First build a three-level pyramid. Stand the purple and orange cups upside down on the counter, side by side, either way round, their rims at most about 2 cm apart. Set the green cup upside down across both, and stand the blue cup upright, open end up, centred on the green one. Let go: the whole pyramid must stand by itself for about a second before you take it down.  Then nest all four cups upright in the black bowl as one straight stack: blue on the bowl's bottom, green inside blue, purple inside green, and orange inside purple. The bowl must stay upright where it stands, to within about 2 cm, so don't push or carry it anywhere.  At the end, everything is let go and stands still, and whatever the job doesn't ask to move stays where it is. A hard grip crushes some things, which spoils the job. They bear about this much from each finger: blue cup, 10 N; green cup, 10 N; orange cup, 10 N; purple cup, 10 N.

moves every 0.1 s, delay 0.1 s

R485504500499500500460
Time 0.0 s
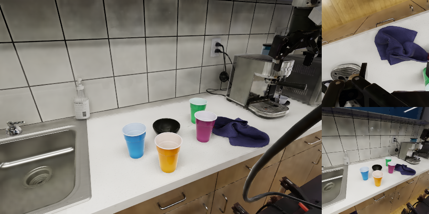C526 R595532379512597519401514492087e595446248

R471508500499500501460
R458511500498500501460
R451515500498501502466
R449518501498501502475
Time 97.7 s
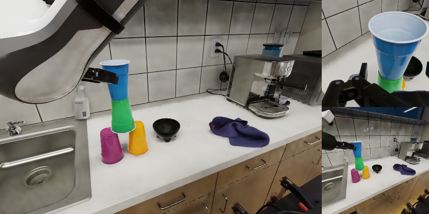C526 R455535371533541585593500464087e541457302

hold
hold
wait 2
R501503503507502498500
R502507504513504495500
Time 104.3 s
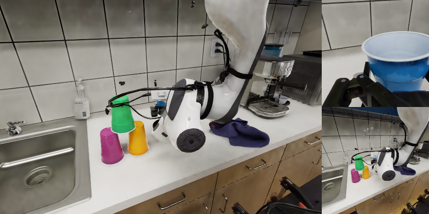C526 R499576414484518597599500516078e554457319

R501496499
R501497498
R501498498
R500498498
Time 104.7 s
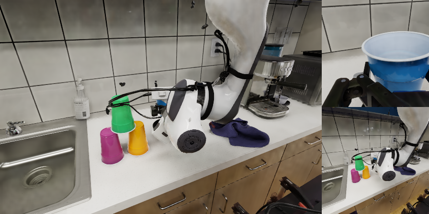C526 R500575414484516597599500516078e554457319

R500498499
R499498499
R499498499
R499498499
R500498499
hold
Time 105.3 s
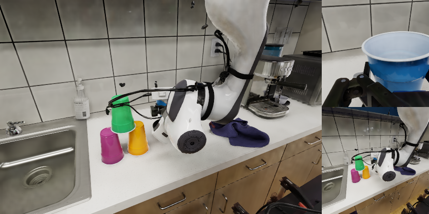C526 R499575414484516597599500516078e554457319

R501498500
hold
hold
hold
hold
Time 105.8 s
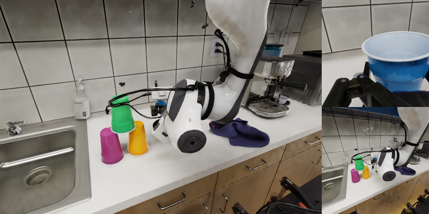C526 R499574414484516597599500516078e554457319

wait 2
R497512497
R493523493
R493536494
R494548496
R496548500
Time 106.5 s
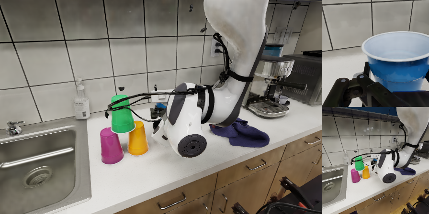C526 R499578411483516597599500517078e553459320

R494543503
R495533504
R498524503
R498517503
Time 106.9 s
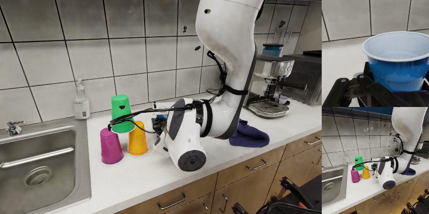C526 R500588410484517597599500516078e549464325

R497512503
R496509504
R496508504
R496508504
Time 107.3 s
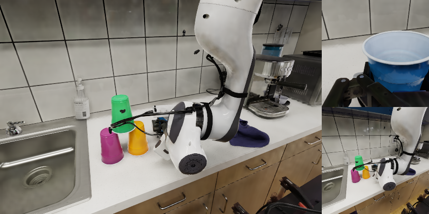C526 R501589410484517597599500516078e548466326

R496508504
R496508504501500500509
R497507503501500500509
R498505502501500500506
R499503500
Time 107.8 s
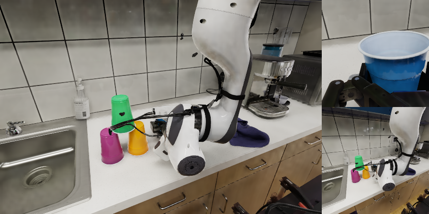C526 R500591411484516597599500516087e547467327

R499500500
hold
R501497500
R501498500
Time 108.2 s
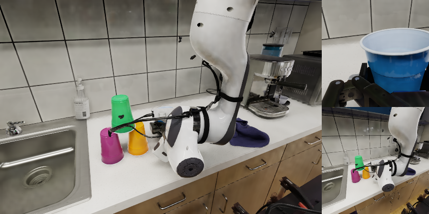C526 R499592411484516597599500516087e546469328

R501498499
R501498499
R503501487
R505504475
R506500461
R507495451499499500500
R507490450
R498475446499497500500
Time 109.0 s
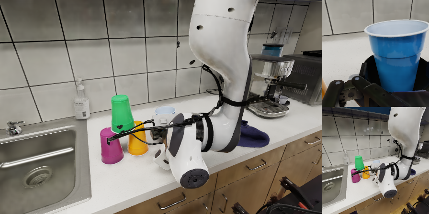C526 R500594402482516597598500518087e545468325

R488461443498495501500
R481456446499496501500
R480457450
R481462455501501499500
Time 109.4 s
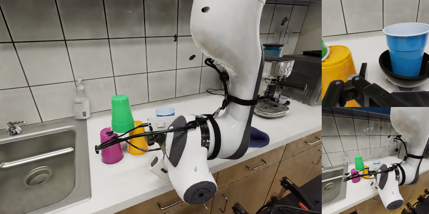C526 R494587388477516596597503523087e545462318

R487473467
R484476472502503497500
R481476474503504497500
R476475473504506497500
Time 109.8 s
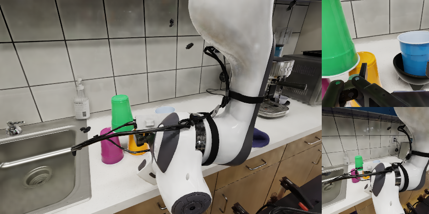C526 R488579377477515596597504522087e545457310

R478479478503505497500
R473479482505506497500
R469479486506507497500
R465480488507508497500
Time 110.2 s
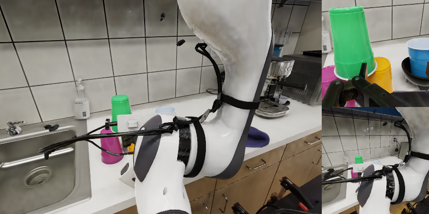C526 R480573371481510598598504519087e543457306

R469488490505507497500
R472494496505507497500
R477497502505507497500
R480499506504507497500
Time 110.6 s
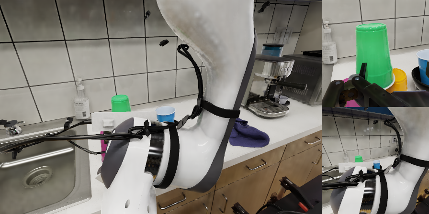C526 R471566368484503599599503516087e539459305

R483500506504507496500
R486501505503506496500e484515501
R488501504502506496500
R490501503502505497500
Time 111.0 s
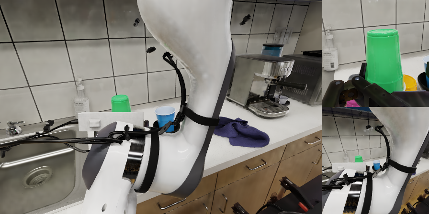C526 R465565370487498599599503513087e535463306

R491500503502505497500
R493500503502505497500
R493501503502505496500
R496502502501505496500
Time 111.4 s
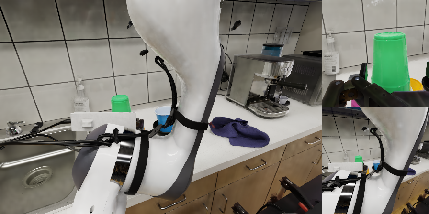C526 R462563370488495599599503512087e533465306

R498503502500505496500
R500504501500504496500
R502504501499504496500
R502504500499504496500
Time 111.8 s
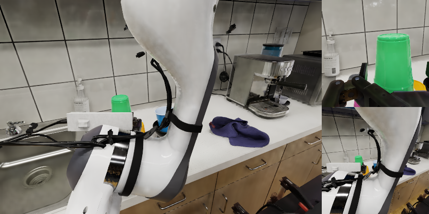C526 R461563371489494599599503511087e532466306

R502503500499504496500
R501503500500503497500
R500502500
hold
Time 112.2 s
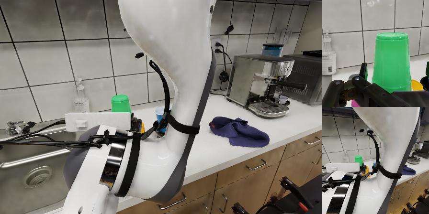C526 R461564371492495600600500508087e531466306

hold
hold
hold
hold
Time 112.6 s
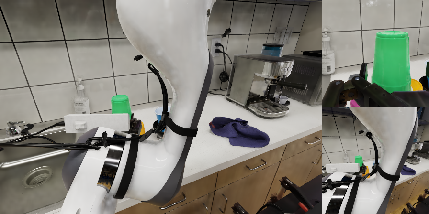C526 R461564371493495600600500507087e531467306

hold
R501497506
R500494512
R499492522
R498490529
R496491537
R494493542497497500500
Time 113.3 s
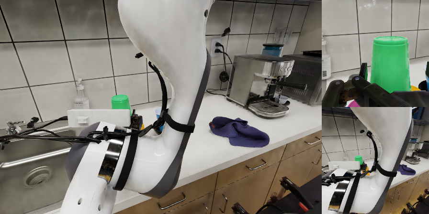C526 R462562376495493600600500505087e531467307

R494498539497496500500
R494501534497496500500
R494502523497496500500
R494503515497496500500
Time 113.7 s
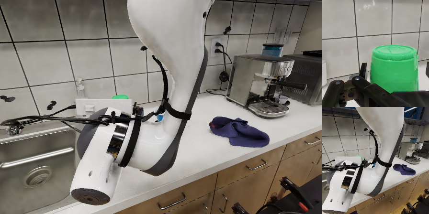C526 R462561387496492600600500504087e533468310

R493504508497496499500
R493504505497496499500
R494505504497496499481
R494505503497496500481
